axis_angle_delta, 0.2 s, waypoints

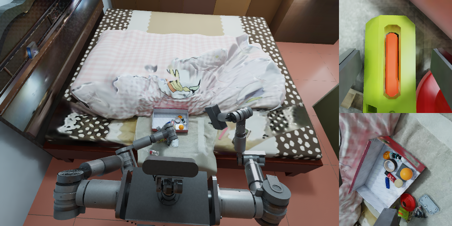R 542 -226 272, 51 26 -82, -66 -49 -57, 80. L 508 92 30, 25 22 -94, 67 -74 0, 48. Camera -112 5 1263, 56 2 -83, 6 -100 2

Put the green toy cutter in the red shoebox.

right position: -0.1 0.1 -0.2; rotation: -0.70 -0.45 0.55 0.4; gripper: 8.0
left position: -0.2 0.0 -1.2; rotation: -0.71 -0.38 -0.59 0.5; gripper: 4.4
